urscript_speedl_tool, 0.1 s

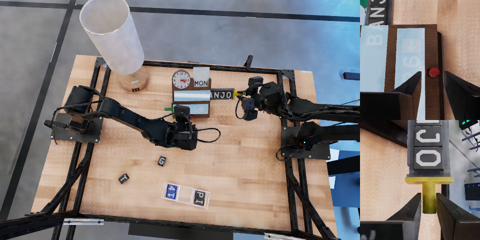R 260 794 401, -55 59 59, -1 -71 70, 14. L 43 822 291, 49 61 62, 1 71 -71, 24. Camera 905, 0 94 34, 100 0 0

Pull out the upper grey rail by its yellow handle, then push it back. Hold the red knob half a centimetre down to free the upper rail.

speedl(in_tool([-0.047, 0.001, -0.033, 0.00, 0.00, 0.00]), a=5) # right
rq_move(255) # right
speedl(in_tool([0.000, 0.000, 0.000, 0.00, 0.00, 0.00]), a=5) # left
rq_move(110) # left
